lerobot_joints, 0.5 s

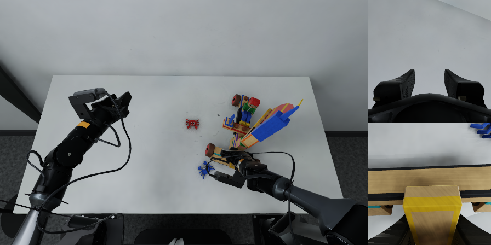R joints 39 80 -25 -65 21 -65, 258 -184 62, 57 4 -82, 25 94 22, 31. L joints -8 56 -48 -50 19 20, 332 189 327, 88 -35 -32, 16 86 -48, 47. Camera -4 14 884, 42 -1 -91, 1 -100 1
{"right_j1.pos": 38.6, "right_j2.pos": 79.6, "right_j3.pos": -24.9, "right_j4.pos": -64.9, "right_j5.pos": 20.5, "right_j6.pos": -65.5, "right_grip.pos": 31, "left_j1.pos": -7.9, "left_j2.pos": 55.9, "left_j3.pos": -47.6, "left_j4.pos": -49.6, "left_j5.pos": 18.6, "left_j6.pos": 19.7, "left_grip.pos": 47}

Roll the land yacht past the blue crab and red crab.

{"right_j1.pos": 58.4, "right_j2.pos": 73.3, "right_j3.pos": -20.0, "right_j4.pos": -60.9, "right_j5.pos": 32.3, "right_j6.pos": -52.1, "right_grip.pos": 17, "left_j1.pos": -7.9, "left_j2.pos": 55.9, "left_j3.pos": -47.6, "left_j4.pos": -49.6, "left_j5.pos": 18.6, "left_j6.pos": 19.7, "left_grip.pos": 47}
